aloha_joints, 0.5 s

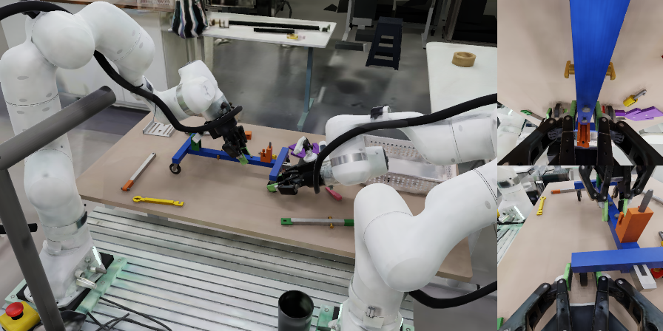R joints 110 -62 -92 -160 43 179 -124, 343 -83 32, 1 90 -43, 100 -1 0, 36. L joints -51 2 14 -136 -48 148 -85, 418 31 59, 0 -49 -87, 100 0 0, 25. Camera -731 -326 829, 80 24 -55, 29 -96 0
[-0.897, 0.027, 0.252, -2.373, -0.833, 2.590, -1.485, 0.31, 1.912, -1.083, -1.609, -2.796, 0.750, 3.117, -2.168, 0.44]

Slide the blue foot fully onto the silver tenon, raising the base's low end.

[-0.897, 0.029, 0.252, -2.374, -0.830, 2.591, -1.486, 0.48, 1.911, -1.082, -1.609, -2.795, 0.747, 3.115, -2.167, 0.44]
